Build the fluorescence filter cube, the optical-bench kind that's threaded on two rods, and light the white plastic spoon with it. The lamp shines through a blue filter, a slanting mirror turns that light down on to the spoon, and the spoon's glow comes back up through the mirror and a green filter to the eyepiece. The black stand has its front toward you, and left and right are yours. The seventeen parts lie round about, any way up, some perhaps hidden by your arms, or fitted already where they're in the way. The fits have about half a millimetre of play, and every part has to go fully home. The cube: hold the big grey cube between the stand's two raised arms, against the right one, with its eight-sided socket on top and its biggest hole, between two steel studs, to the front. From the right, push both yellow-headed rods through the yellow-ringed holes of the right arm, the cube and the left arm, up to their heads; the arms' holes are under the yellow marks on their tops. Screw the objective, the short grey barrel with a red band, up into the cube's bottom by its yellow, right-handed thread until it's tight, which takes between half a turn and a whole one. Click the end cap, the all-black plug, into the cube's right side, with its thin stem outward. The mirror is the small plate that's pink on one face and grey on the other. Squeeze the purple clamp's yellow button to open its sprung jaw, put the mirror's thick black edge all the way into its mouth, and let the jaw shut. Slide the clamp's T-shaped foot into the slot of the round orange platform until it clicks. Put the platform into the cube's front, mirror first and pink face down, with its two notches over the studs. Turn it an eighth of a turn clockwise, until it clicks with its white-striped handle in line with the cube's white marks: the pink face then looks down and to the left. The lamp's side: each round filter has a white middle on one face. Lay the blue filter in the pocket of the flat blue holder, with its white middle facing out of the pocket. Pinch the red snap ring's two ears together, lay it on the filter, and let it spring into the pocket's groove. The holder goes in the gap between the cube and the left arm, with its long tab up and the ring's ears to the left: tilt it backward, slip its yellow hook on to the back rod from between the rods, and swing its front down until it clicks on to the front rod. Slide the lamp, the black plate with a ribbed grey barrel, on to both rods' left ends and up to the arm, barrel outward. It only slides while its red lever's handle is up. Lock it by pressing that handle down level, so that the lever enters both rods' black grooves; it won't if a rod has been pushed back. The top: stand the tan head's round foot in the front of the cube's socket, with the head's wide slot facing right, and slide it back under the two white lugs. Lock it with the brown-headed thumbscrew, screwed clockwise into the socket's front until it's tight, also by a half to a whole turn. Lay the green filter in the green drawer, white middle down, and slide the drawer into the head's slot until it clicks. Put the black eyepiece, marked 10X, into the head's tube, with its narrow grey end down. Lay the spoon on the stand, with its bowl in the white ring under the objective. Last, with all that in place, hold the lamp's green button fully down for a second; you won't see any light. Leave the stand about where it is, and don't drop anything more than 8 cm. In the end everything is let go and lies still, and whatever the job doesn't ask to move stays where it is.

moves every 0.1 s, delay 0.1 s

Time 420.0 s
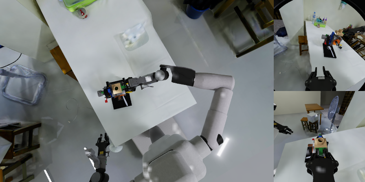C587 R482770271416549479476500597027e617722270 L448792195496559581594475523026e447682106

R534485512500503498500
R528503512499508494500
R522522512499512490500
R513520504499508493500
R513522503498508493500
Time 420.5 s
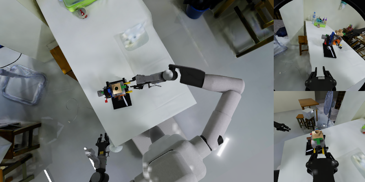C587 R495771276418556488487503599027e626720266 L448792195496559581594475523026e447682106

R517529507498512489500
R513523503498508492500
R512521502498508492520
R517529507498512489520
R513522503499507493512
